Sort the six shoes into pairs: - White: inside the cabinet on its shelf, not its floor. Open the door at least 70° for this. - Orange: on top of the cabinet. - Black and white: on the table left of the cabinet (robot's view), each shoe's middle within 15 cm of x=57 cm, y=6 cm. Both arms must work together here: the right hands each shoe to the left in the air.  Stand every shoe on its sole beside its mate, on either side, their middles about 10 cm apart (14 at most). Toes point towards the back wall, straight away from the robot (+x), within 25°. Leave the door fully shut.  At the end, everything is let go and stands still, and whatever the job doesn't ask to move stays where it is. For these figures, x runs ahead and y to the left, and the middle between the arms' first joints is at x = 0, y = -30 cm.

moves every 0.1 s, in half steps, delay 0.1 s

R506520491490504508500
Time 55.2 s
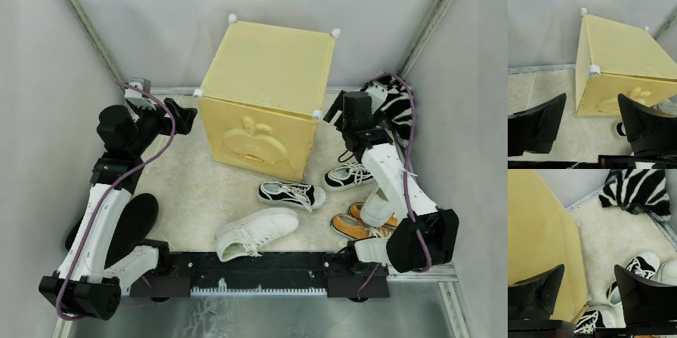C561 R568673393528548583587524457086 L447639378539507592590474464086

R512538480478508516500
R520558469469514524500
R532564463462522529500
R534558462461526533500
R530548463462528535500
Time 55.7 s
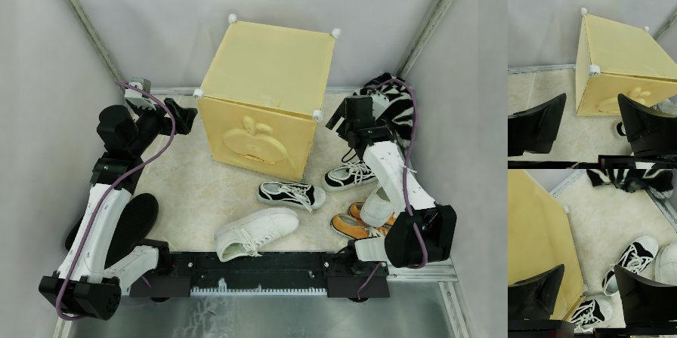C561 R573685387527569567579524444086 L447639378539507592590474464086

R525540466464530536500
R521540465463530533500
R519540465461532533500
R517540465461532533500
R518538463461532533500
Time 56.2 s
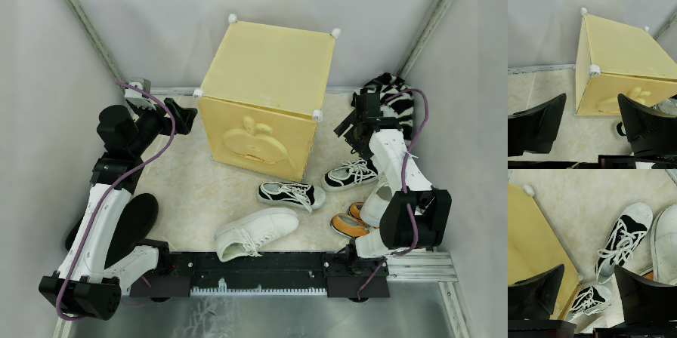C561 R577695381523586545565521427086 L447639378539507592590474464086

R516536462461532531500
R511534463459532531500
R509530467462532529500
R505518476471524521500
R505514476476522520500
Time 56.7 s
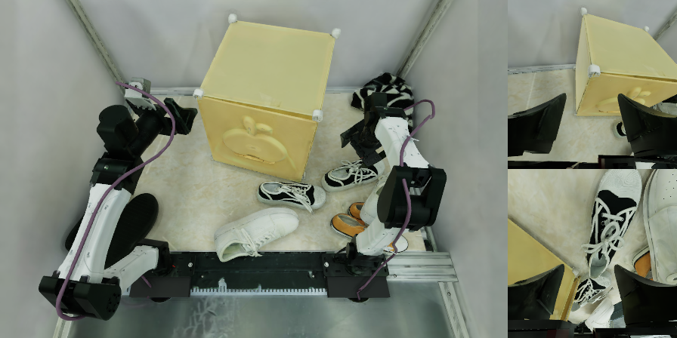C561 R580704376514597519548510413086 L447639378539507592590474464086

R503506482478520516500
R507504487481520515500
R508506489481518513500
R509504487484516511500
R508502489484516511500
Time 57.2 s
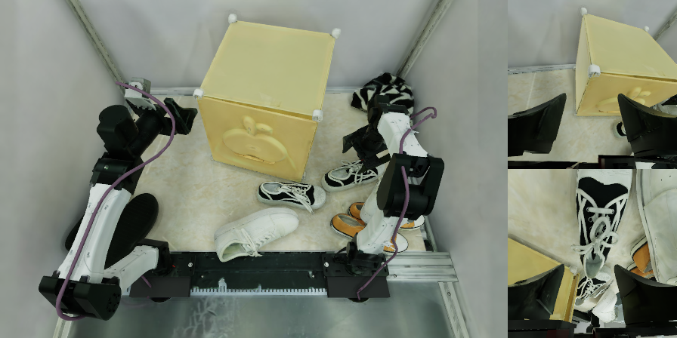C561 R581708373507600506540503408086 L447639378539507592590474464086

R510502492486516509500
R509498496489512506500
R509496498494508501500
R508490502
R506486503
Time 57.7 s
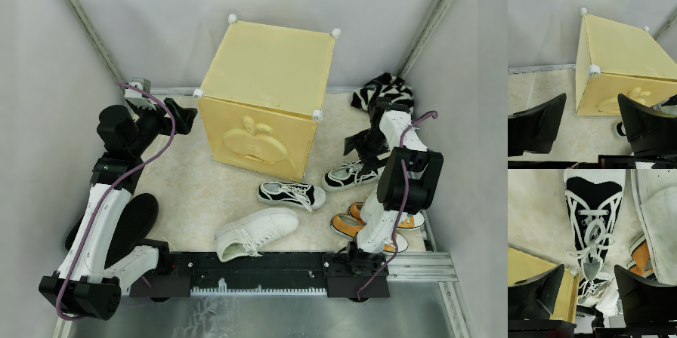C561 R582710373504600501536500407086 L447639378539507592590474464086

R506486501
R506486501
R506488501
R506490501
R506496499
R505500495
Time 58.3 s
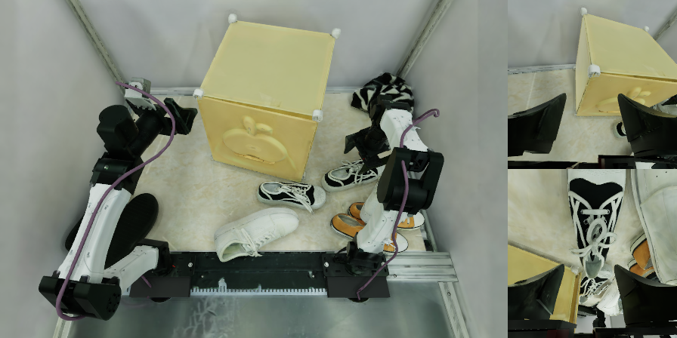C561 R582708373504600501534500406086 L447639378539507592590474464086

R505502497
hold
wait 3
R507524505504500501500
R510548510506500503500
R513576505505500505500
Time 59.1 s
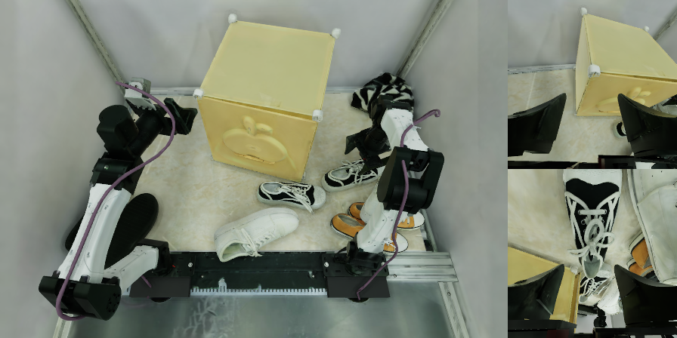C561 R583709374504600502533500406086 L447639378539507592590474464086

R511600498
R502580498501498506500
R497572504505496505500
R495568507507494505500
R492570500505494505500
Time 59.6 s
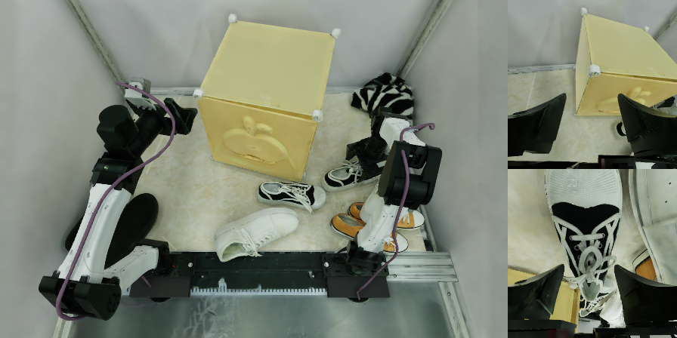C561 R586723373504600501530499405086 L447639378539507592590474464086

R491568496501494506500
R491550496501494506500
R489534496503494505500
R489520494503494505500
R487516491501494506500
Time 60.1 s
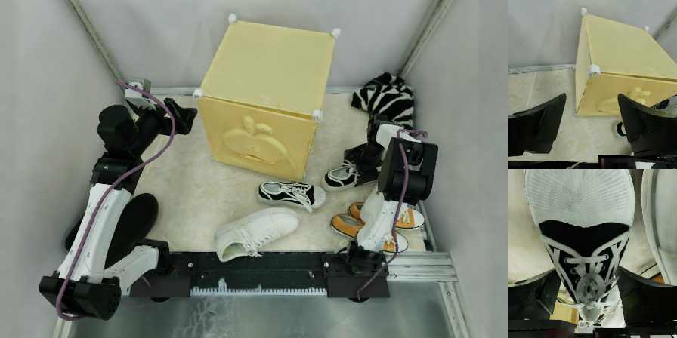C561 R586731373504600500530499405086 L447639378539507592590474464086

R489512494501494506500
R489512494501494506500
R489508492501494504500
R489506492499494504500
R489506492499496504460
R489504492499496504460
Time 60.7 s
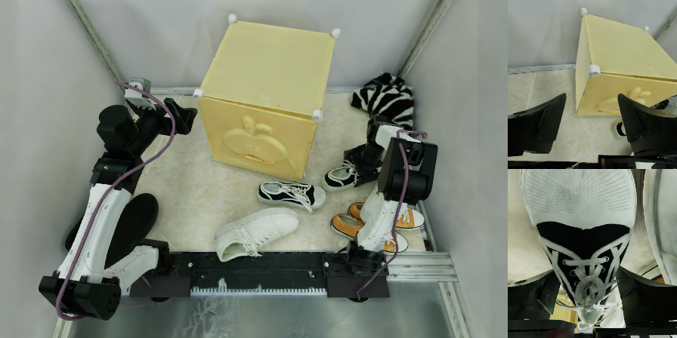C561 R586731372504600500531499405082 L447639378539507592590474464086

R489504494500496502460
R489504494500496502460
R489504494500496502460
R490482490497496504490
R489458484497496504490
R491436486
R490414490
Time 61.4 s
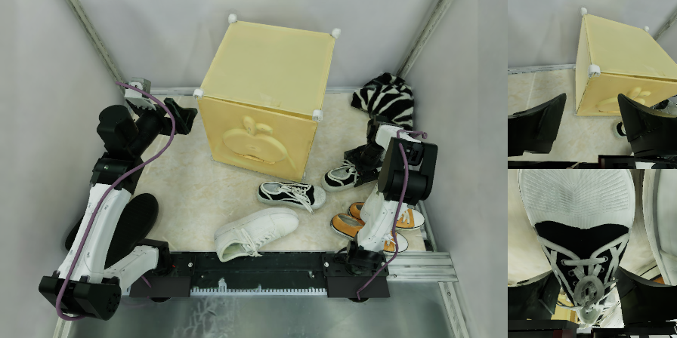C561 R586730371503600497531496405082 L447639378539507592590474464086

R494412501
R498418520510498500490
R500436520513498498490
R497450514510498500490
R498456512510498500490
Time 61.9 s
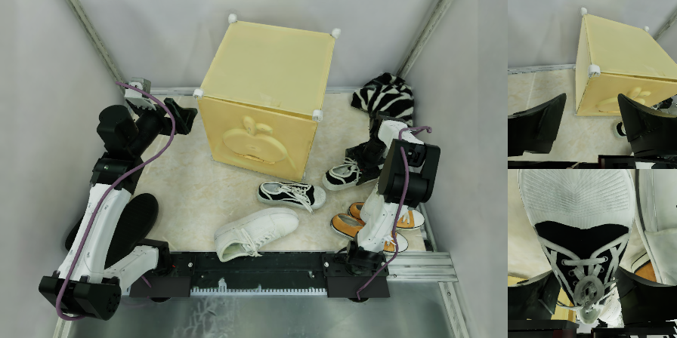C561 R585725371503600496531495405082 L447639378539507592590474464086

R497456514510498500490
R497456516510498500490
R497456516510498500490
R499460516511500498490
R500470512508500500490
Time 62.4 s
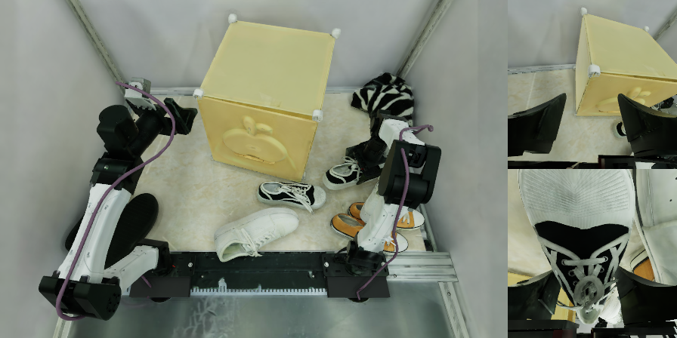C561 R585721372503600499532498405082 L447639378539507592590474464086

R499488504
hold
R500508498
R500508500
R500508500
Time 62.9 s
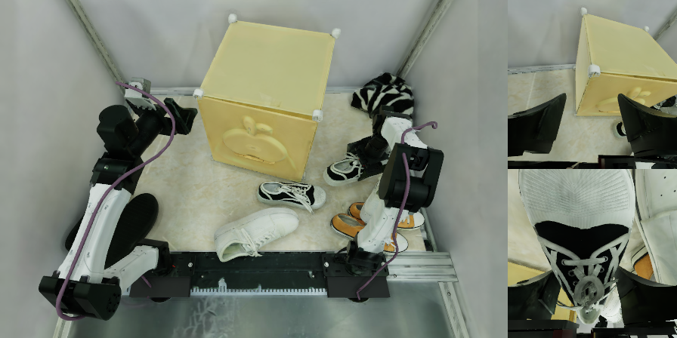C561 R585718372503600501532500405082 L447639378539507592590474464086

R500508500
R500508500
R500508500
R500508498
R500508498
R500508498
R486482489504496501490 L520510500503502507500
R473454480512492502490 L543518500504504513500
R472446478516490503490 L545520501506504513500
R461428470522490500490 L556522497507506518500
R454422464525492499490 L558524495511504518500
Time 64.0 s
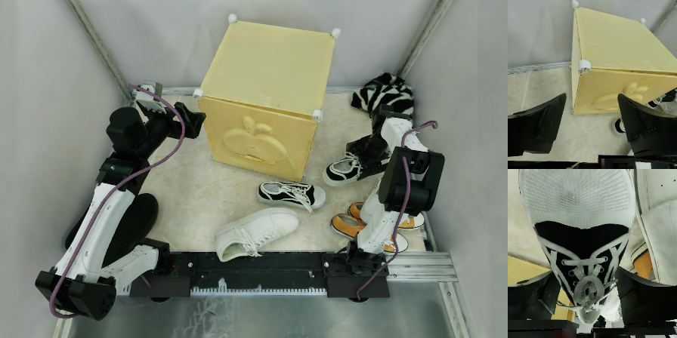C561 R582711370502600508535507407082 L455643377543509590589478459086

R448422455523492498490 L571528490510508520500
R460444464516496499490 L552520494511504516500
R463452460517498497490 L547516491511502516500
R462460454515498495490 L547516487513502517500
R452458444518496491490 L566520474515508519500
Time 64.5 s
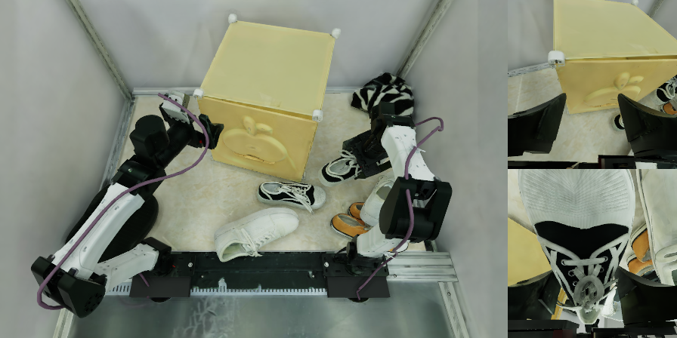C561 R573700363502598519542516411082 L468649372550511586587488451086

R464458456518498491490 L553518480513506515500
R468458457520500492490 L547520477513504515500
R470464453520502494490 L548518473513504515500
R462466444522500494490 L561522461515506515500
R468470453519502496490 L549516469514504513500
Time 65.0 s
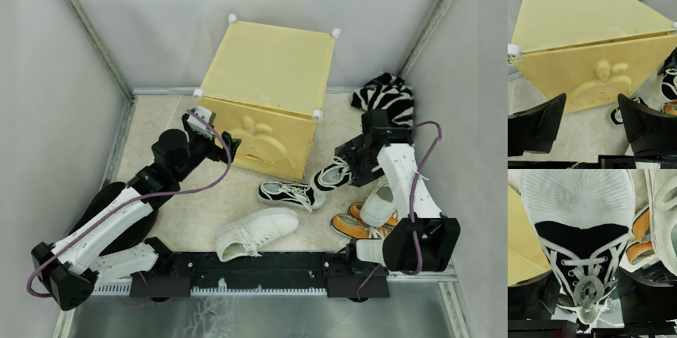C561 R563691353502595531549526417082 L481655364557513581582499443086

R472466456523502498490 L543518470516502513500
R474470458523502498490 L541518467516502513500
R467470451523498498490 L552522455518506514500
R473474462520500500490 L544518464514504511500
R483478472520502500490 L542520463516502511500
